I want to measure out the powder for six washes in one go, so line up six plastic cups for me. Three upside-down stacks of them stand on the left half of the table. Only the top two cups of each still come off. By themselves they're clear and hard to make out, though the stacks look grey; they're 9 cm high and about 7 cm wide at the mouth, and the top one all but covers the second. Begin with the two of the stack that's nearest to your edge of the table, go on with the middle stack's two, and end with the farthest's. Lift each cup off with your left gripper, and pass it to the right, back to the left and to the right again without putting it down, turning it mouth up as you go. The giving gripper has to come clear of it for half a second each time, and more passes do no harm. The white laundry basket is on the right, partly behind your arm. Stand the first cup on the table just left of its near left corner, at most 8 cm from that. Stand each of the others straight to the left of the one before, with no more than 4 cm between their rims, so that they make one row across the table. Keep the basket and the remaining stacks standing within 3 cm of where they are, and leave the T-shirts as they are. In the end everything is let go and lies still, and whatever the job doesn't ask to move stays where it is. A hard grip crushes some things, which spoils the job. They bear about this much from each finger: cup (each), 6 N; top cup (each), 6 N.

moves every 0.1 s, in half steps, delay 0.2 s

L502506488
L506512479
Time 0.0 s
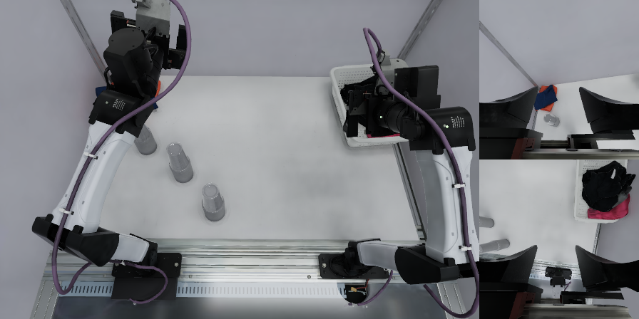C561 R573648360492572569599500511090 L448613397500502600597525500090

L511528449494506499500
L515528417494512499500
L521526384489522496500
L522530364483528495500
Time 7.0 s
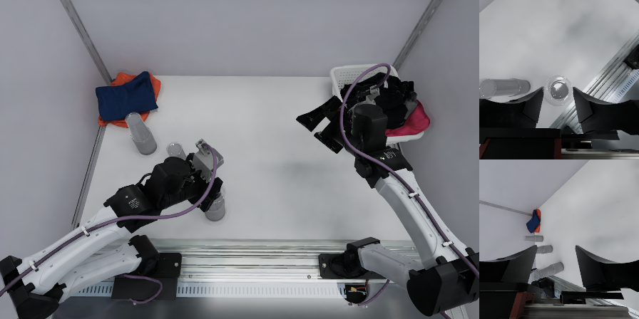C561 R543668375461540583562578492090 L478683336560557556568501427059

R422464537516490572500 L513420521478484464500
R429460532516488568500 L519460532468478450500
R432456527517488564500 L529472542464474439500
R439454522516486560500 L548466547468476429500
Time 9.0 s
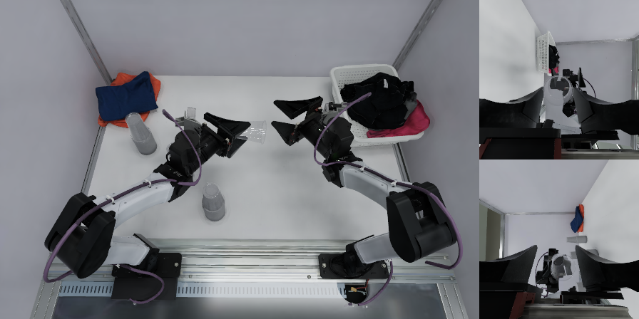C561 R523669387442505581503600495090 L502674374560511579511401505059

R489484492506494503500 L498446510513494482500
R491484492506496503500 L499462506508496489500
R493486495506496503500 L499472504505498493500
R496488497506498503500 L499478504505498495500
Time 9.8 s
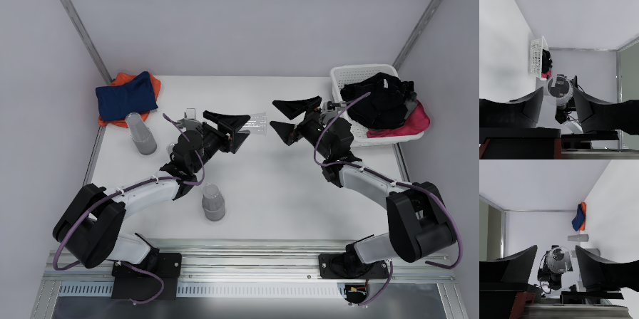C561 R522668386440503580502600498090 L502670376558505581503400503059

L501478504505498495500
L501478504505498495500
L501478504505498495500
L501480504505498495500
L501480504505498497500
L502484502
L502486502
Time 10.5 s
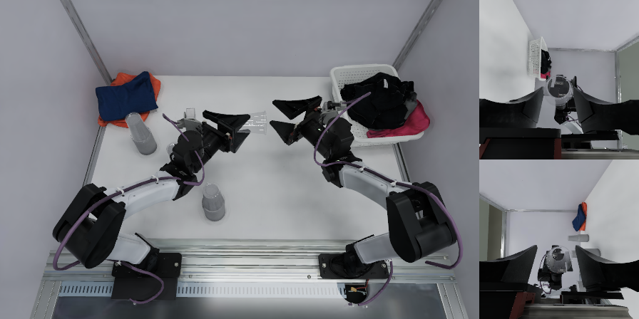C561 R522667386440502580502600498090 L502669376557503582502400502059

L502486502
L500486502
L500486502
L502486502
L500486502
L499486504
L500486502
L502486502
L502486502
R482502499498498500500 L501480504503500496500
R466500498498494500500 L501474506505500495500
R448498485498490500500 L501474506505500495500
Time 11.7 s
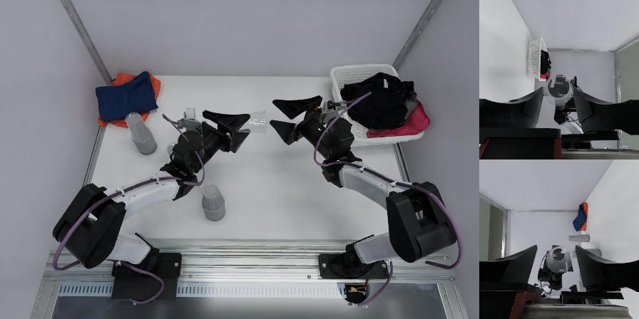C561 R522667386439502579501600499090 L502669376557503582502400502059

R443492476500486500500 L501474504505500497500
R448480472504488503500 L501476504
R454478475504488503500 L501480504
R464476483504492503495 L500488502
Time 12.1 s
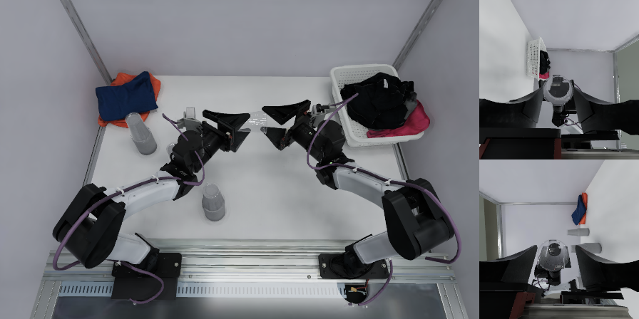C561 R514670381433504574502600496090 L502668377557502582501400502059

R473476489504494503495 L500496502500500500500
R486476498504498503495 L500496502
R493476505504502503495
R498476510504502503495
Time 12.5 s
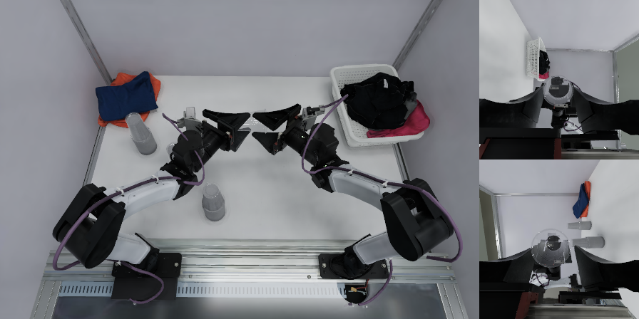C561 R508670376428504570502600496085 L502667377557502582501400502059

R498476510504504503495 L500496502
R498476510504502503495 L500496502
R498476510504502501495 L500494502
R498478510504502501495 L500494502
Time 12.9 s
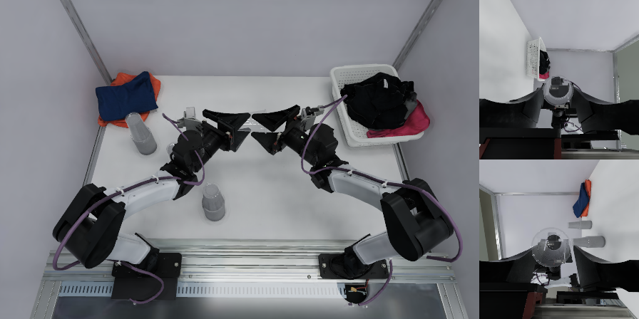C561 R508670376428504570502600496079 L502668377557502582501400502059

R498478510504502501495 L500492502
R499478508504502501495 L500492502
R501480508504502501495 L500492500
R501480508504502501495 L500490502
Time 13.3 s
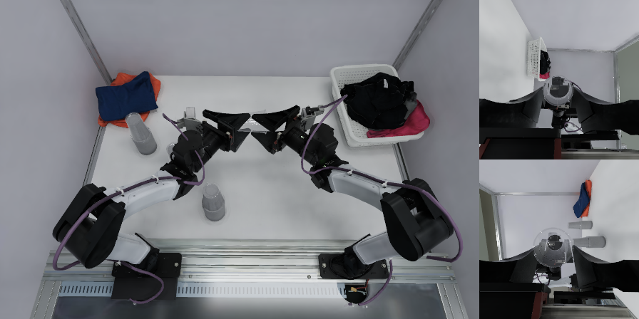C561 R508669376428504570502600497073 L502668377557503582502400502059

R499480508504502501495 L500490502
R500480510504502501495 L500488500
R500482510504504501495 L500488502
R500482510504502501495 L500488502
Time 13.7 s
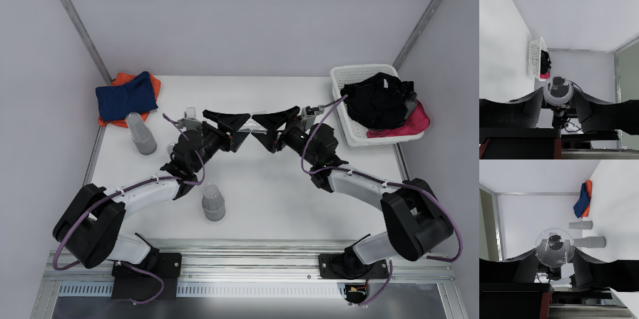C561 R508669376428504570502600497068 L502668377557503582502400503059

R500482510504504501495 L500488502
R499482508504502501509 L498488502504500499531
R499482508 L495488503504500499531
R499482508 L485488514504496499522
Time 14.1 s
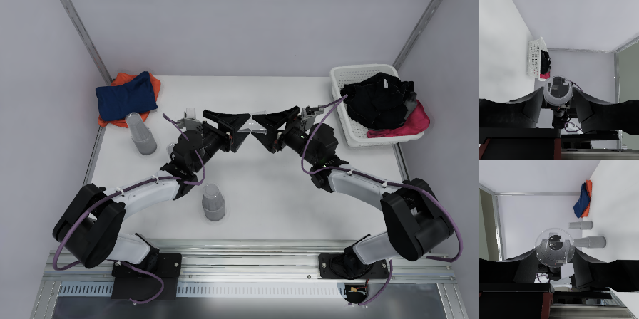C561 R508669376428503570502600497068 L502668377557503582502400503067

R499482508 L474490522502492498500
R499482508 L455490535502486498500
R499482508 L441492544502482498500
R499484508 L439492544502482498500
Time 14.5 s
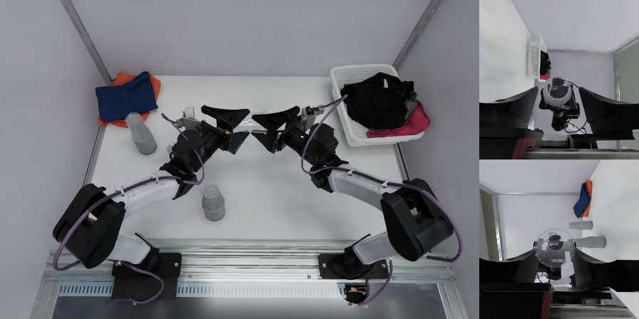C561 R508669376428503570502600497068 L499668379555503584502400503089

R501492506 L447490537502486498500
L466492522502492498495
R502504502 L484492509502498498495
R502504502 L510492492502506498495
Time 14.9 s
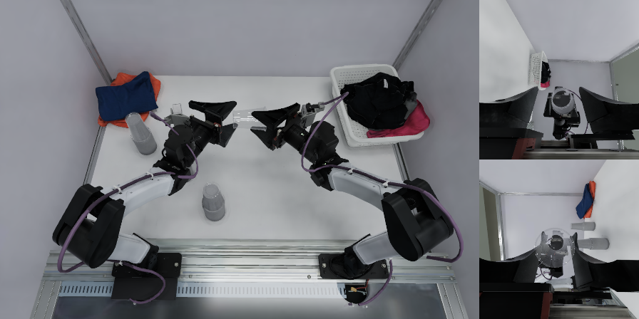C561 R507666377428501570501600499068 L490668385546503589501400503088

R502504502 L526492480502510498495
R502504502 L544492467502516498495
R502504502 L561492456502522498495
L557492455502520498495
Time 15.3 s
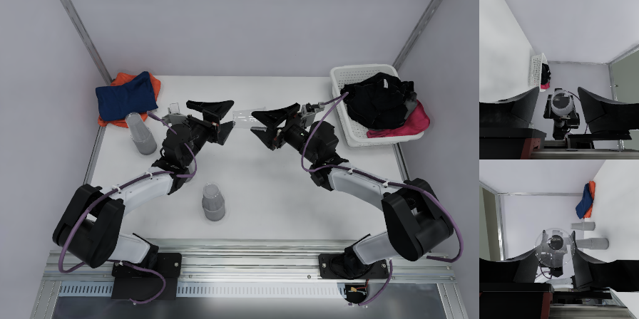C561 R507667377429501570501600499068 L492668384548502588501400502081

L548494460502518500495
L529494477502512500495
L515494486502506500495
L505494493502504500495
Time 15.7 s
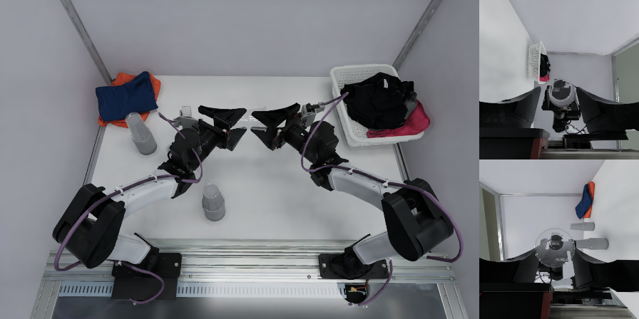C561 R507667377429502570501600498068 L500668378556502583501400502075

L505494495502504500495
L505494495502504500495
L505494495502504500495
L505494495502504500495
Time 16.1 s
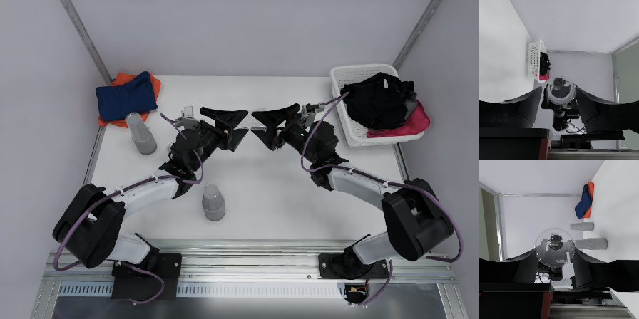C561 R507667377429503570502600498068 L500668378556502583501400502069

L505494495502504500495
L505496495500502500495
R500496500 L505498495500502500495
R500496500 L503500496500502500495
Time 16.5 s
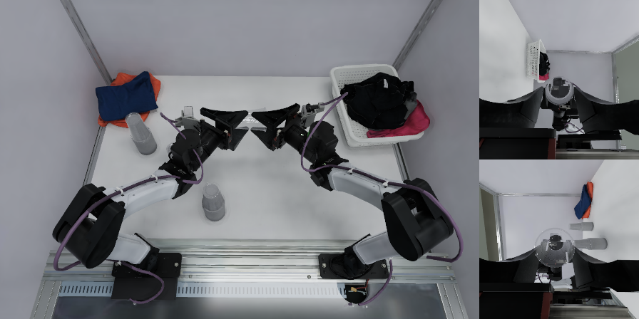C561 R507667377429503570502600498068 L500667378556502583501400501062

R500496500 L503500496500502500495
R500496500 L503502496500502500495
R500496500 L503502496500502500495
R500496500 L503502496500502500495
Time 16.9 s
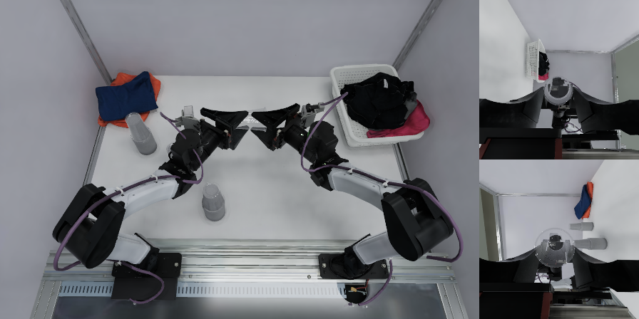C561 R507668377429503570502600498068 L500667378556501583500400501059

R504496503500502502522 L503502496500502502509
R507496505500502502522 L503502496
R520496514500506502516 L503502496
R530496524500510500500
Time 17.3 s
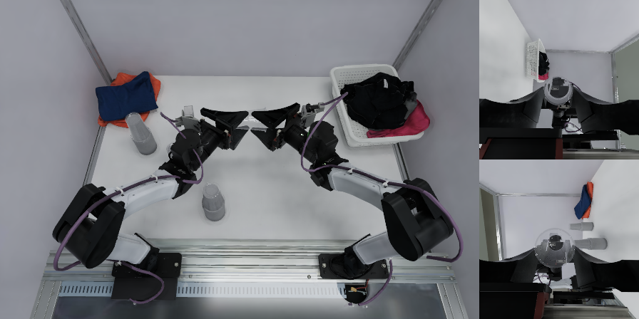C561 R507668377429503570502600498088 L501667378557501582500400501059

R549496535500514500500
R563496546500520500500
R563496544500520500500
R556496538500518500500
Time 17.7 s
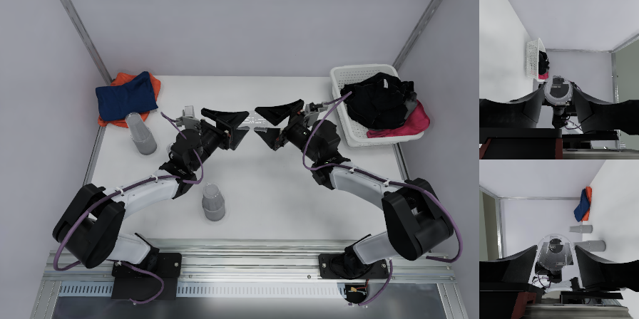C561 R513668382433503574502600498089 L501667377557501582500400501059

R535496522500510500500
R518496511
R493496495500498502500
R477496482500492502500
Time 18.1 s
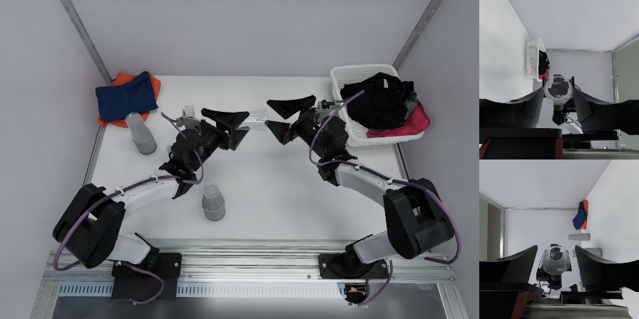C561 R519668386438503579502600498089 L501667377557502582501400501059

R459496468500486502495
R439496455500480502495
R439496453500480502495 L498496500
R449496458500484502495 L498496500
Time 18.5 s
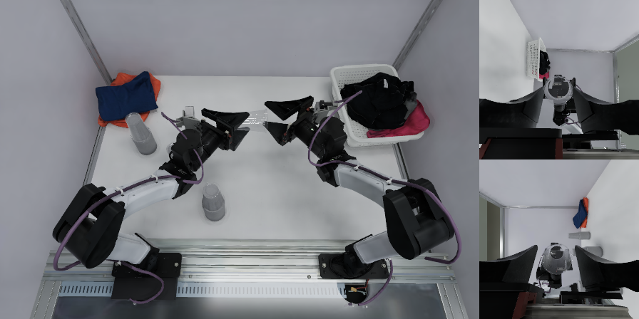C561 R515668384436503576502600498086 L501667377557502582501400502059

R472496475500490502495 L498496500
R488496488500496502495 L498496500
R497496495500498502495 L498496500
R498496498500498502495 L498494500
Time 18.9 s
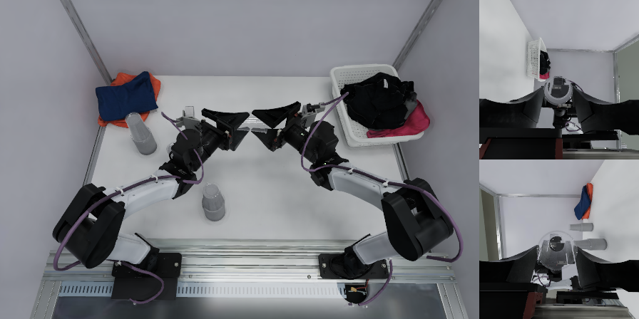C561 R508668378429503571502600498080 L501668377557502582502400502059

R498496498500498502495 L498496500
R498496498500498502495 L498496500
R498496498500500502495
R498496498500500502495
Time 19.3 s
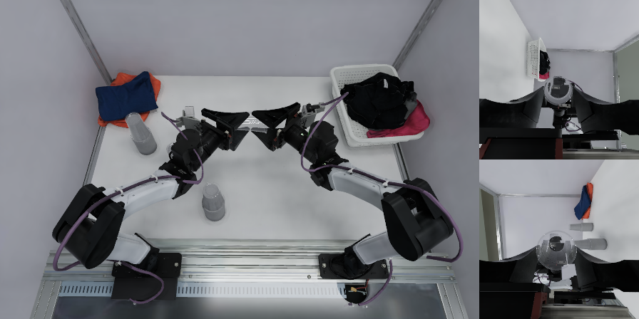C561 R508668378429503571502600498073 L501667377557502582501400501059

R498496498500500502495
R498496498500498502495
R498496498500498502495
R498496498500498502495
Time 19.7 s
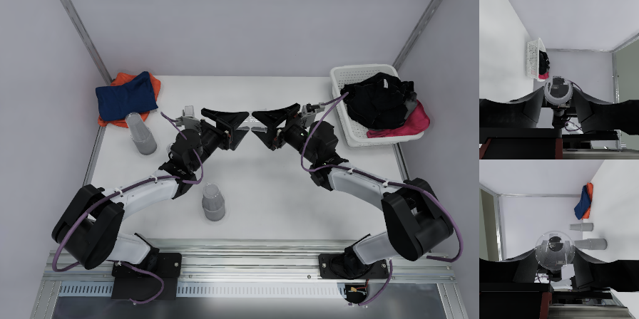C561 R508668378429503571502600498068 L501667377557502582501400501059

R498496498500500500495
R500496498500500502509 L497502504500500500532
R500496498 L493502507500498500532
R498496498 L481502517500494500523
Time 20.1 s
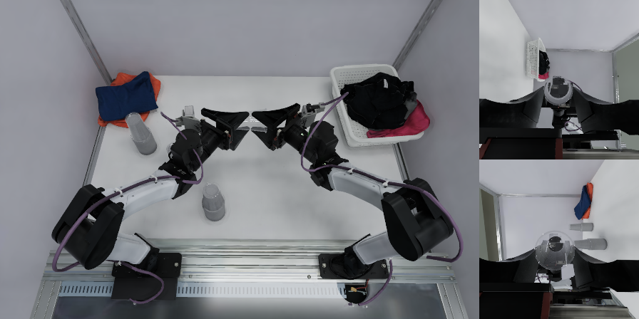C561 R508668378429503571502600498068 L501667377557502582501400501067

R498496498 L469502527500490500500
R498496498 L444502516500492500500
R498496498 L422502504500494502500
R513498498500498500500 L422504468509508520500
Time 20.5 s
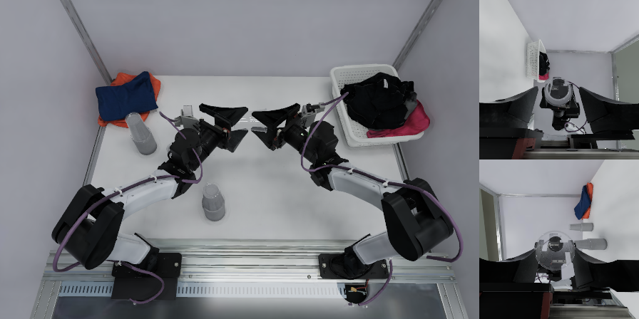C561 R508668378429503571502600498068 L498667379555501584501400501089

R526498501 L433510433515520541500
R560502505500500486500 L456522415520532560500
R588506508501500474500 L471536410520538573500
R617512505501500451500 L479556413516538580500
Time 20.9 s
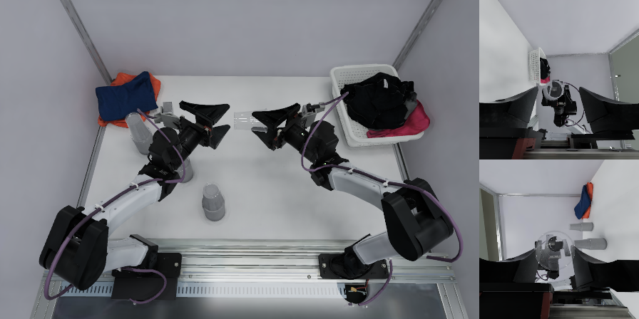C561 R510668379429503571502600498068 L485660374556498583511401490089

R626516498502496433500 L483564416513538584500
R629526497498492420500 L480552417517538584500
R632540491493490411500 L476540417520538583500
R634562487486488408500 L472538416522538583500
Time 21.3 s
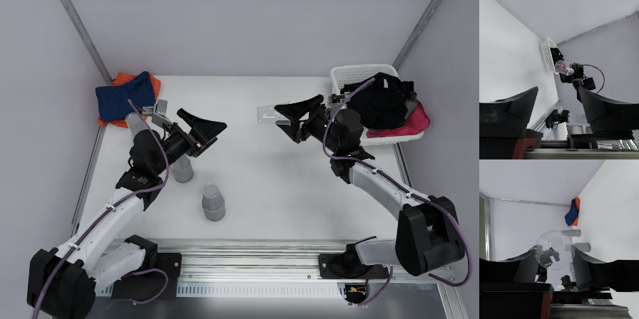C561 R530664384436515575525597501068 L482662362567511574542413474089

R636574480482488405500 L470544415520538583500
R636584476480488407500 L468550415520536583500
R636594478480490407500 L469552413517536584500
R633614481480492407500 L467554413517536584500
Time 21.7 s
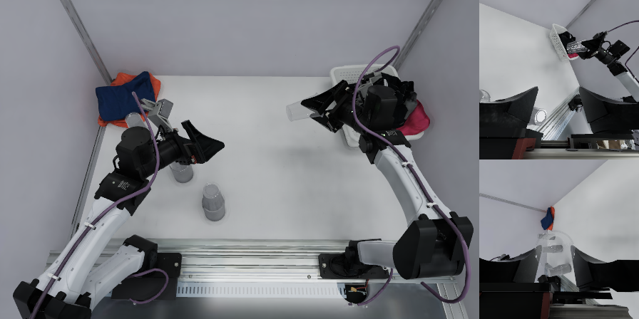C561 R551664387449539577563578502068 L478661351571525566565439454089

R633624483480494407500 L461554420519532585500
R619636485484496406500 L458566426521530585500
R606640488488496406500 L456576429523528585500
R584660487490498409500 L466602453518518568500
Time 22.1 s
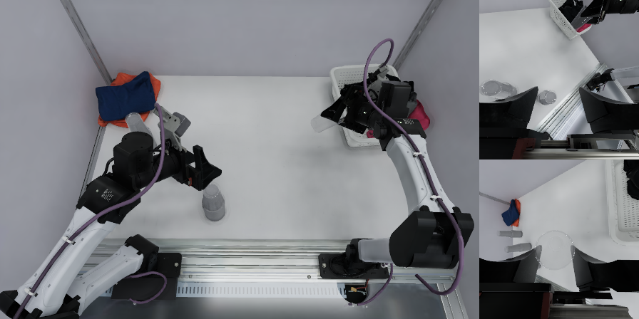C561 R569678387469561573589546499068 L476664337571542556569472434089

R564682483489498413500 L474618477513506551500
R541674489493498436500 L477598502506494534500
R531650497498500457500 L484572511500490522500
R529586507504504476500 L493526517502492511500
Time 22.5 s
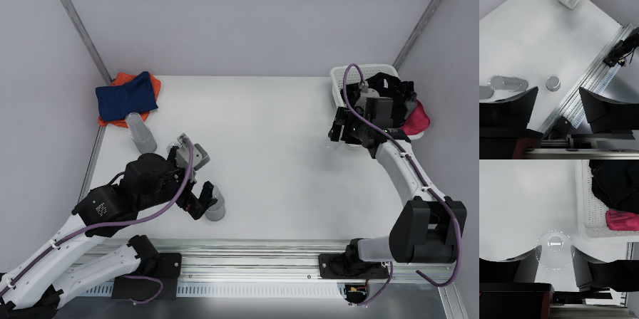C561 R577703384493573568600509502068 L473677328564556552565496424089

R520536512509502485500 L498516514501494504500
R510500512511500494500 L502516511
R503492505508500499500 L503518509
R501502494 L504520509
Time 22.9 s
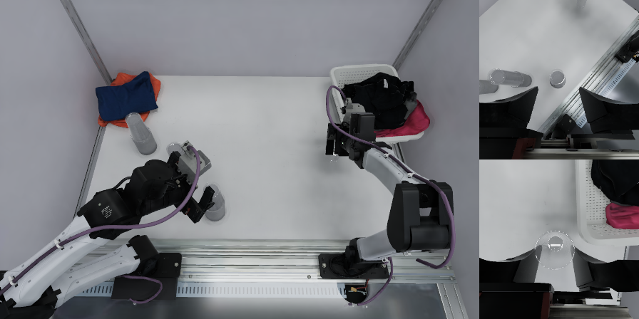C561 R580712386500572570600500501068 L472678329562557554566500425089

R502506488 L504520509
R502506488 L504520509495496503500
R502508488 L505520507495496503500
R502508488 L503520507495496503500
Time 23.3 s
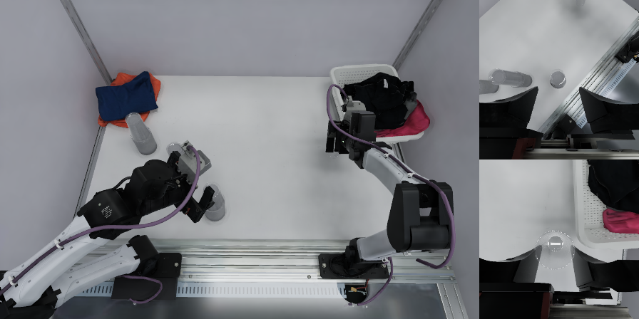C561 R580712386500571571600500501068 L472678329562557555566500425089

R502508488 L503518507
R502508486 L503518507
R502508486 L503520507
R502508486 L503518507
R502508486 L503518507
R502508486 L503520507
R502508486 L503518507
R502506488 L503518507
R503502492 L503520507
R503500496 L503518507
L503518507
L503520507
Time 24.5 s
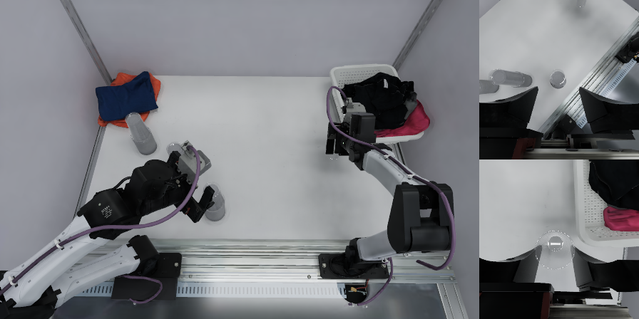C561 R580712385500571570600500501068 L472678329562557555566500425089

L503518507
L503518507
L503520507
L503518507
L503518507
L503520507
R506508499 L506530509495498503495
R511514498 L510540512495498503495
R516522499 L517562519495498503495
R520528502 L522578522497498504495
R515532505 L525586529498496502495
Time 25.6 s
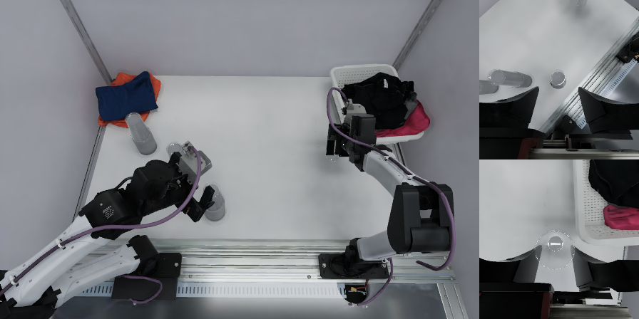C561 R582714384501572570600499500068 L473681329561557555566500425085

R511538506 L529584532498496500495
R505546507 L531576534500496498495
R501548508 L531570534501496496495
R501536508 L524546527503496494495
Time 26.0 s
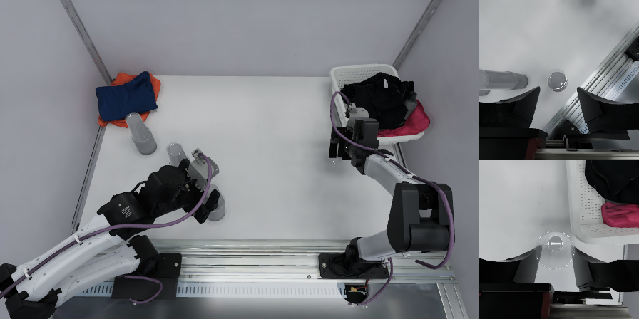C561 R584717384501571571600499499068 L475693332560560553566501425078

R501522508 L515524519503496494495
R499512508500498500514 L510506514503498494495
R499512506498498500513 L506508511501498496495
R498514502498498502510 L503514507498498500495
